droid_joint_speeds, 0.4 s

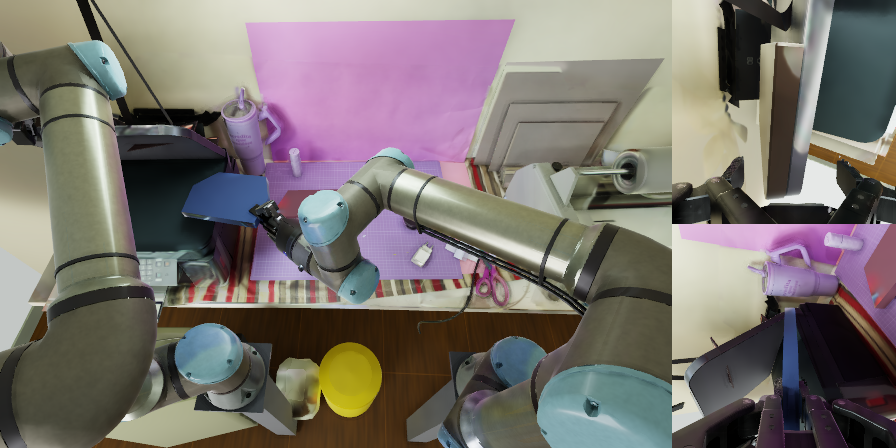R joints 142 -91 108 1 93 93, 271 232 310, 63 71 -31, -22 -22 -95, 16. L joints 112 -107 94 -105 -81 -76, 364 647 483, 36 32 -87, -90 -12 -42, 88. Camera -192 32 974, 55 4 -83, 5 -100 -2

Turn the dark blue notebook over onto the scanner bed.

[-0.04, 0.53, -0.41, -0.27, -0.48, -0.11, 1.00, 0.00, 0.00, 0.00, 0.00, 0.00, 0.00, 0.00]
